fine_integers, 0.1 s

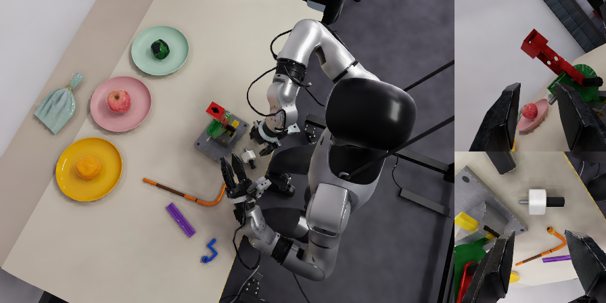R 194 7 100, 21 21 -96, -74 67 -1, 49. L 239 95 175, 66 -69 31, -38 -66 -65, 33. Camera 153 304 972, 12 -27 -96, -91 -40 0
19431,747,10016,-11647,26090,1576,4949,23919,9481,17462,12868,-12826,25117,3335

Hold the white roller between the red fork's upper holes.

19467,743,10022,-11620,26084,1566,5076,23887,9102,17037,12134,-14068,25747,3338
